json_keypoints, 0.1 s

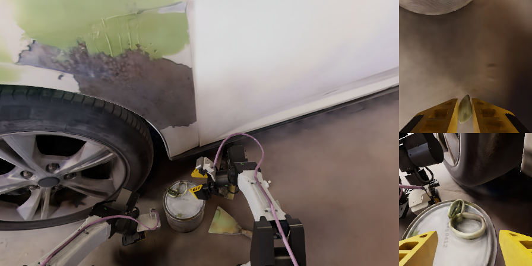R 296 -63 202, 7 92 -38, 98 -12 -13, 62. L 176 132 44, 8 -27 -96, -96 -27 -1, 13. Camera -43 -56 872, 65 -4 -76, -2 -100 3
{"right": {"points": [287.6, -173.4, 247.5, 255.3, -57.5, 207.4, 335.8, -67.5, 197.0]}, "left": {"points": [165.9, 163.9, 159.5, 159.6, 127.4, 44.2, 191.7, 136.2, 44.5]}}

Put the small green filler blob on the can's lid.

{"right": {"points": [283.7, -188.1, 247.3, 266.4, -70.3, 204.0, 342.8, -92.7, 188.6]}, "left": {"points": [161.4, 164.5, 201.3, 161.1, 128.5, 86.0, 185.3, 139.3, 85.7]}}
